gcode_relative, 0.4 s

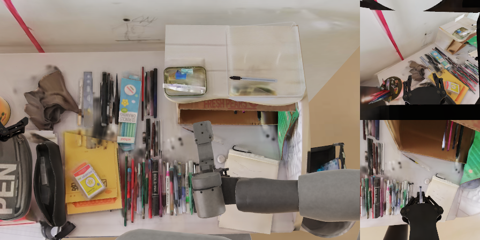R 305 -43 40, 34 -5 -94, 28 -95 15, 7. L 356 425 207, 73 -35 -58, -40 -92 4, 72. Camera 117 15 1159, 27 3 -96, 12 -99 0

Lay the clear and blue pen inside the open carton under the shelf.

T1 G91 G1 X21.4 Y3.6 Z-0.2 A-7.9 B-3.6 C14.7 S0.0
